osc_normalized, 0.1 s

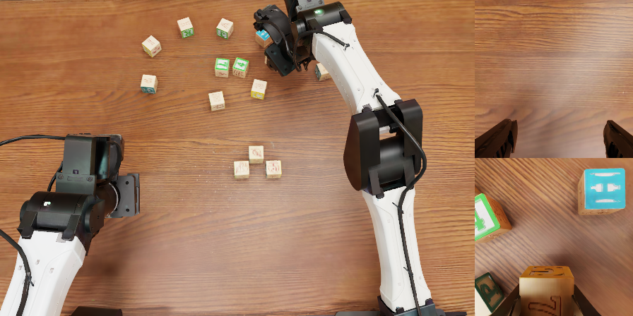R 556 -71 52, 29 27 -92, 66 -75 -1, 29. L 250 233 140, 40 0 -92, 1 -100 0, 55. Camera 29 28 909, 33 -1 -94, -2 -100 0

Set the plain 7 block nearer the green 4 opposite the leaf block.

[-0.099, 0.000, 0.055, -0.004, 0.014, -0.052, 0.62, 0.000, 0.000, 0.000, 0.000, 0.000, 0.000, -0.16]
